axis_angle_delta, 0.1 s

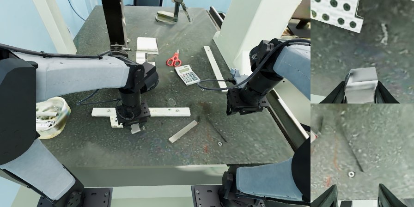R 236 -284 140, 14 0 -99, 0 -100 0, 43. L 222 60 78, -1 0 -100, 27 -96 0, 32. Camera -84 5 559, 65 -3 -76, -3 -100 2

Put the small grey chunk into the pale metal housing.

right rotation: 0.22 0.98 -0.01 0.1; gripper: 4.2
left position: 2.1 7.6 1.2; rotation: 0.01 0.04 1.00 14.5; gripper: 0.0
